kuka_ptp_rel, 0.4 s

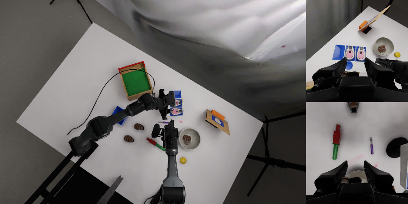R joints 30 113 -84 0 63 -75, 337 -97 95, -1 1 -100, 97 25 -1, 46. L joints -23 130 -124 -16 58 26, 473 -22 208, 36 -47 -81, -79 -62 1, 50. Camera 276 -30 1187, 16 10 -98, 54 -84 0

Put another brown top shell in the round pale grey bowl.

R: PTP_REL {A1 13.59, A2 9.69, A3 -11.42, A4 -0.81, A5 2.08, A6 10.79}
R: GRIP(46.5)
L: PTP_REL {A1 -0.06, A2 0.01, A3 -0.14, A4 0.02, A5 0.10, A6 -0.07}
L: GRIP(50.3)
